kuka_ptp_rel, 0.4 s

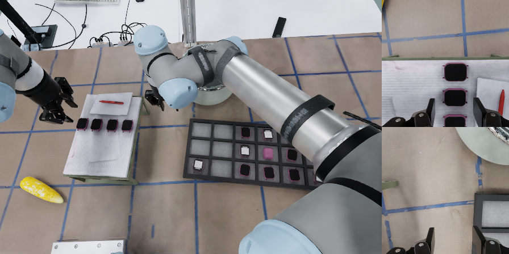R joints 119 -58 76 -109 -91 34, 553 74 159, 0 0 -100, -9 -100 0, 49. L joints -74 -89 -104 -76 90 -69, 496 372 254, 0 0 -100, 100 -9 0, 50. Camera 178 -25 813, 41 4 -91, -2 -100 -5

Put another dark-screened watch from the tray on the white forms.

R: PTP_REL {A1 -8.66, A2 -5.37, A3 13.75, A4 -8.45, A5 0.13, A6 -8.64}
R: GRIP(49.5)
L: GRIP(49.7)
